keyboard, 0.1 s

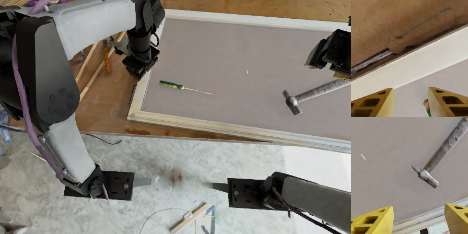R 343 340 245, 16 94 30, 88 -1 -47, 50. L -133 479 350, -17 98 5, 57 5 82, 33. Camera 545, -4 93 35, 100 4 0

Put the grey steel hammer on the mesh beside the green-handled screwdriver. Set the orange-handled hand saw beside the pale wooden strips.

R> d5 f9 w2 k1 e3 x1 L> a11 f1 w2 k1 e3
